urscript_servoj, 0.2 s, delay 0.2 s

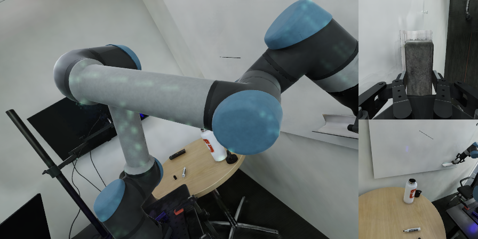R joints -278 -64 98 -145 -73 50, 112 -712 281, 24 -39 -89, -53 72 -45, 42. Camera -299 -545 546, 85 49 -18, 35 -79 -50
servoj([-4.8443, -1.1170, 1.7073, -2.5363, -1.2802, 0.8704])
rq_move(129)

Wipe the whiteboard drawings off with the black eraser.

servoj([-4.8477, -1.1039, 1.6959, -2.5406, -1.2788, 0.8681])
rq_move(247)
